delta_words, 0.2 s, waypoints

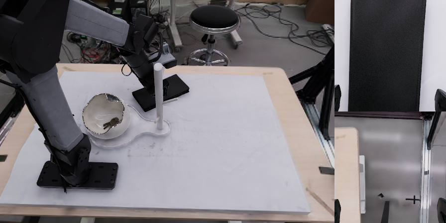R 624 245 479, 2 88 47, 100 1 -5, 98. L -35 506 528, 33 92 22, 54 1 -84, 97. Camera 563, 1 77 63, 100 -1 0

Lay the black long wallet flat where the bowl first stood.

R right 0 L right 4 up 2 away 4 cw 1 open 1
